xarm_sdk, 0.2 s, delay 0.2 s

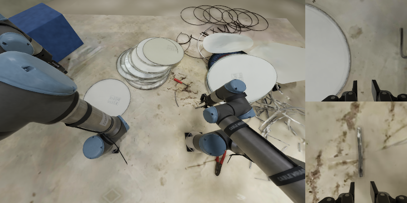R 278 -400 89, 0 1 -100, -97 -26 0, 27. L 494 638 236, 0 0 -100, 50 86 0, 25. Camera 65 21 772, 34 -3 -94, -2 -100 2
right.set_servo_cartesian([277.6, -400.4, 89.2, 179.9, 0.5, -75.0])
right.set_gripper_position(257)
left.set_servo_cartesian([494.2, 637.6, 235.8, 179.9, -0.2, 149.9])
left.set_gripper_position(246)

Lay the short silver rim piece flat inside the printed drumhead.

right.set_servo_cartesian([289.8, -441.2, 40.7, 179.8, 0.0, -74.1])
right.set_gripper_position(255)
left.set_servo_cartesian([494.4, 637.5, 235.7, 179.8, -0.2, 149.9])
left.set_gripper_position(252)
